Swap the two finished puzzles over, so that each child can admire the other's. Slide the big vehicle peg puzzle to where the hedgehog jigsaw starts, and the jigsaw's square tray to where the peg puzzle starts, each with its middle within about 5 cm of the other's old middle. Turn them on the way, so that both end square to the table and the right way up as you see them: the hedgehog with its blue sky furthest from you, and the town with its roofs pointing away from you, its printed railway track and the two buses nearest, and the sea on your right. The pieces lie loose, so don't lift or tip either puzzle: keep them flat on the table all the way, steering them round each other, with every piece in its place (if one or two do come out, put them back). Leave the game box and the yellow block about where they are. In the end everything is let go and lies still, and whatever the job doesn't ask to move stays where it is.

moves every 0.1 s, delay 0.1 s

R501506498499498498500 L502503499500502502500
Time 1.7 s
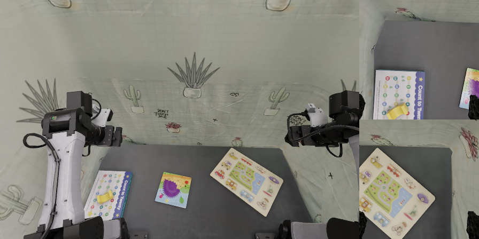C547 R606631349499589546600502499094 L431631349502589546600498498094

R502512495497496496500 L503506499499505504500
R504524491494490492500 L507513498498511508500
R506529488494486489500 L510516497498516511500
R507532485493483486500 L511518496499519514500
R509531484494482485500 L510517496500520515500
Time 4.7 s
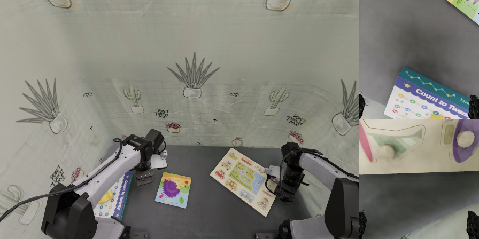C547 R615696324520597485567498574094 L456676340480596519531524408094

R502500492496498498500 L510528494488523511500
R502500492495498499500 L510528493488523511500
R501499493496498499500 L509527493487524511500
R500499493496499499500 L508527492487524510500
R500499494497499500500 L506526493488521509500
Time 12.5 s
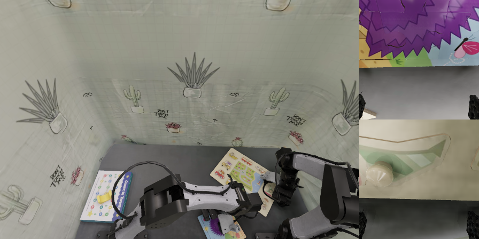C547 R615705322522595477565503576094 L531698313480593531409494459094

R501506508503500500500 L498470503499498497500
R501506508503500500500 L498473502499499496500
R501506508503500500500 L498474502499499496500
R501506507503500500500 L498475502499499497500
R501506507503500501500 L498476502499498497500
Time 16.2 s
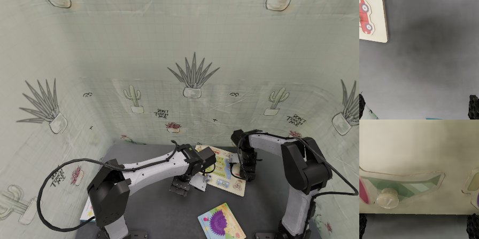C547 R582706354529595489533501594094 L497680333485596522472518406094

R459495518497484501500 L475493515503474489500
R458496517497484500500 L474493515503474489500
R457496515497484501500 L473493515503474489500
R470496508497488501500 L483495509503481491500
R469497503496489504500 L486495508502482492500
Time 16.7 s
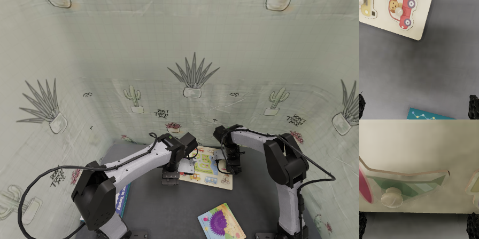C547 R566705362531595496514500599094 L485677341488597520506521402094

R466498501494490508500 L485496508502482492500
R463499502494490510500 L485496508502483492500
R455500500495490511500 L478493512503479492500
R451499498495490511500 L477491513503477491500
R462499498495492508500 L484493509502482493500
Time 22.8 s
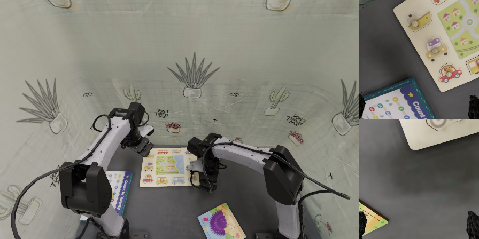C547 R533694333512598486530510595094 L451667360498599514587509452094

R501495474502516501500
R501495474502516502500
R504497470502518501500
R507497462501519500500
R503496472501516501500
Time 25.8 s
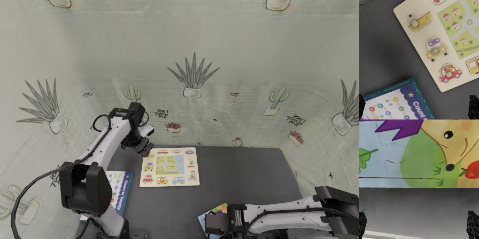C547 R549702271515594471590499543094 L451667360498599514587509452094

R500504499
R500503499
R500505499
R500507500
R500508500
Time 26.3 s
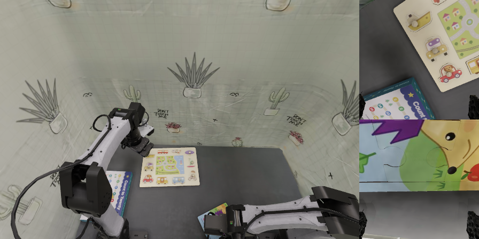C547 R549703271516594470591498542094 L451667360498599514587509452094

R499508500
R498508500
R499508500
R499507501
R500506501
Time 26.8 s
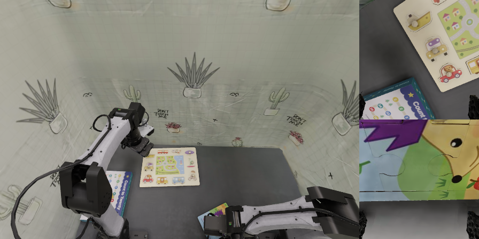C547 R549705270516594470591498541094 L451667360498599514587509452094

R501506502
R501506502
R501506502
R501506503
R501506503
R501506503
R501506502
R501506502
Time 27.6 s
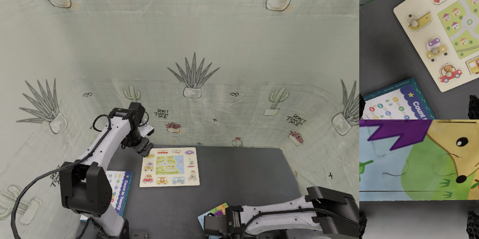C547 R549705270515594469591499541094 L451667360498599514587509452094

R501506502
R501506503
R502506503
R493504512503497502500
R485503522505495504500
R488502526505496501500
R492500529506498498500
R487500530506507499500
R481499530505515500500
R475500536505521501500
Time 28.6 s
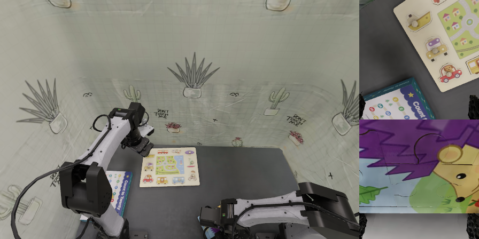C547 R546705274515593465592500540094 L451667360498599514587509452094

R470500542506524502500
R470500546506525503500
R473500549507525502500
R478500549507524501500
R480500550507524501500
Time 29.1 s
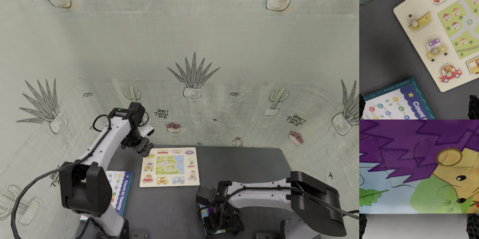C547 R538705286503592462599501510094 L451667360498599514587509452094

R485500551506524500500
R488500553506523500500
R491500553506522500500
R495500553506521499500
R498500552506520499500
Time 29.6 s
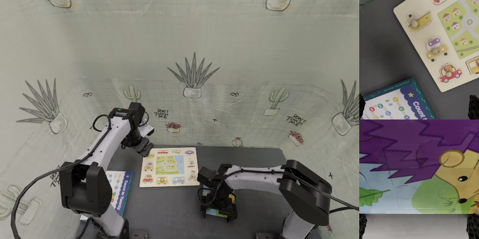C547 R535705302492592463598501480094 L451667360498599514587509452094

R501500553506520499500
R504500552506520498500
R506500553506520498500
R509500552506520498500
R512500551505521498500
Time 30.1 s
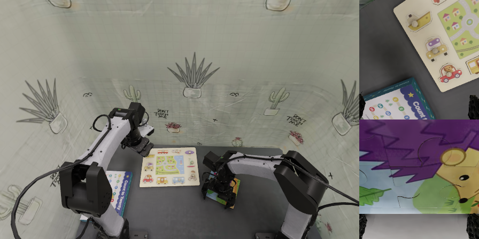C547 R536705318482592466589500454094 L451667360498599514587509452094

R515500550505521498500
R516499550505520497500
R519500548505520497500 L506505506501497500500
R521500548505520497500 L512510513502494499500
R521500542504519497500 L520516522504489498500
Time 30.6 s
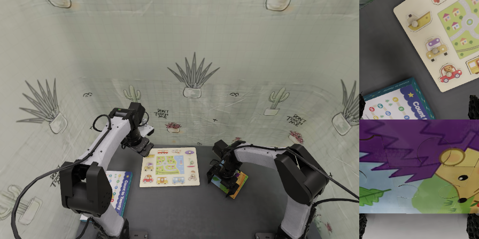C547 R542705333474593473573500432094 L451667360498599513587509452094

R520500538504517497500 L527520530507486497500
R519500535504515497500 L531521535509484496500
R515499527504510497500 L522514528508486497500
R516500527504510496500 L520514529508485497500
R518500527504511496500 L522515531508483497500
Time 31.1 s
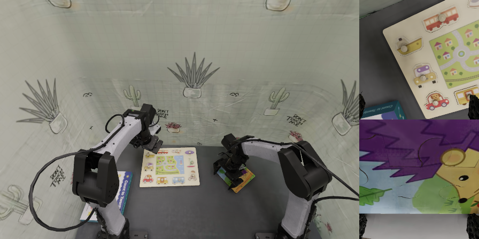C547 R548705342469593478559500419094 L460675368499599516593507464094

R521499530504513497500 L528518536509482496500
R519499527503511497500 L523513530508486497500
R520499526503511496500 L523512531509485496500
R520499526503511497500 L523511534510483496500
R524499527503513496500 L528515538510481495500
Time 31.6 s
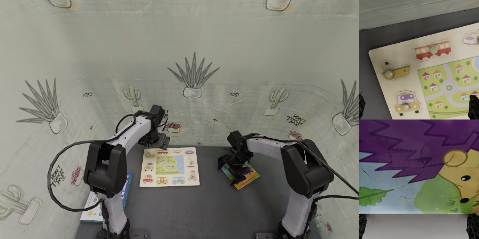C547 R553705347467593482548500412094 L468682377500598521598504479094

R521499524503511496500 L523514530508485497500
R523499523502511496500 L522516529508485496500
R527499522502513496500 L522516531508484496500
R526499521501512496500 L521514530508486496500
R521488512501508496500 L517521523506489498500
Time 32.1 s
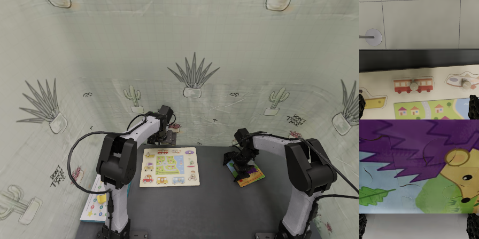C547 R560705353465593487535500406094 L476689387501597526600500496094

R513479503500504496500 L511524514504492499500
R509472497500502496500 L507524512503494500500
R508472497500501497500 L505519509502496501500
R505468497 L504517505502497501500
R502467498 L504513504502498501500
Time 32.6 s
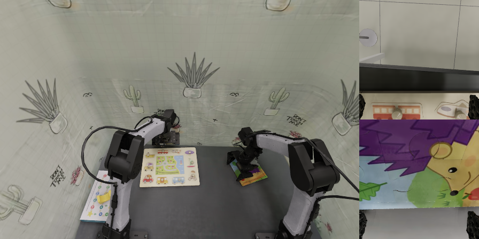C547 R563704352466593486531497405094 L479697391500596527600499502094

R501467498502500498500 L503511504502498501500
R501469499 L503513501
R500471498 L502514500
R500473497 L502514500
R500472497501500498500 L502514499
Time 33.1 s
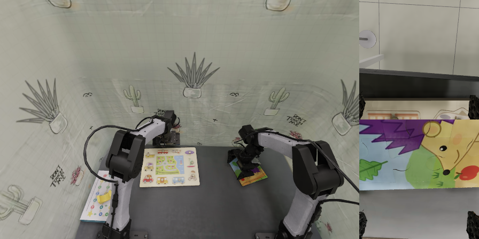C547 R562699352466593486530497405094 L479698392501596528600498502094

R500472498 L502515498
R501474500 L501515497499498502500
R502477499502500498500 L501514497499498502500
R503478500502500498500 L501513496499498503500
R503479501503500498500 L501511497
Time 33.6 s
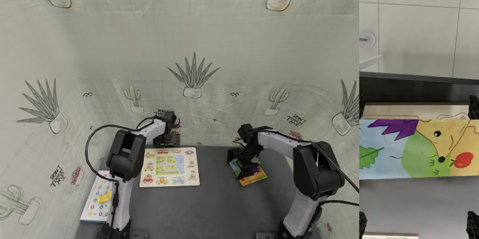C547 R561697351467593485530495405094 L479700393501596528600498503094

R503479501503499498500 L501510497
R503480501503499498500 L501510497
R503483501503499499500 L501509497
R503490499 L500507497
R502498498 L499504499
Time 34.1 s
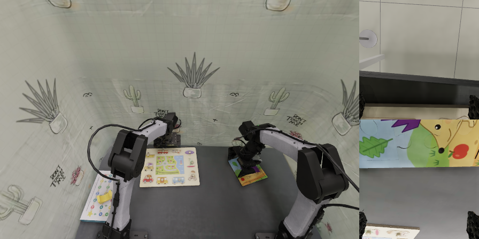C547 R561692352468594488530498405094 L480702392499596528600500504094

hold
hold
R500501502
R500501502
hold
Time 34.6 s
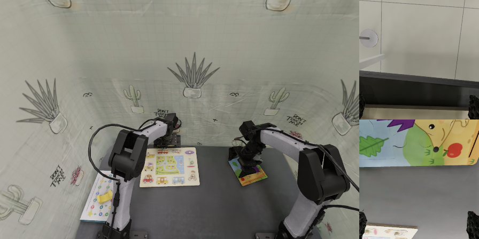C547 R562691351468594487530497405094 L480702392498596528600501504094

hold
hold
hold
hold
hold
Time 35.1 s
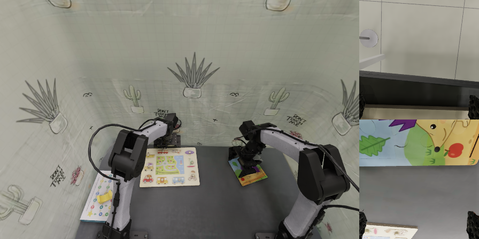C547 R562691351468594487531497405094 L480702392498596528600501504094

R500502502501498500500 L500505501
R501502504503495500500 L501510502501500499500
R503502508507489500500 L501513502
R504501513510484500500 L501514501
R505501517513480500500 L501511501
R506502521516478500500 L500513497
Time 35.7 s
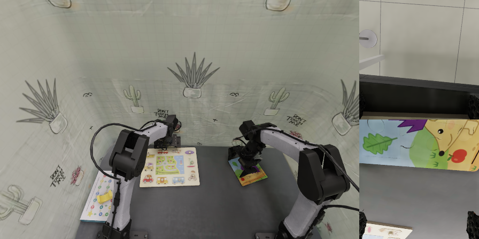C547 R562691352470594488541502409094 L480705392498596529600500504094

R508503523517476499500 L500502495501500499500
R508503525518476499500 L502491495503500498500
R508503527518475498500 L502492487503499498500
R508502529519475498500 L503492478502498498500
R509502530520475497500 L504493465501498497500
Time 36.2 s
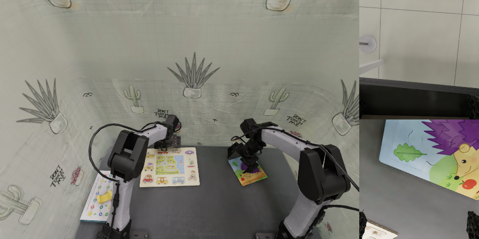C547 R564691356473596495565514426094 L480705392499594534600500504094

R509503530519475496500 L505493458499498497500
R509502530519475495500 L506494453498499497500
R509502531519475495500 L507494453498501498500
R509502532519475495500 L508495453498503498500
R509501534520475494500 L509495452498505498500
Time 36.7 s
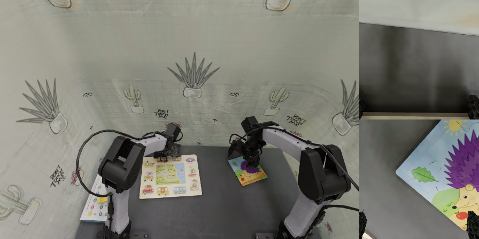C547 R567691362477597503585521452094 L481705377498594535600500505094

R509501534519475493500 L507495451497506498500
R508501534519475493500 L506496450496507499500
R508502534519475493500 L502487462494505500500
R509502534518475492500 L500478474493504501500
R509503533518475491500 L496466487492503500500
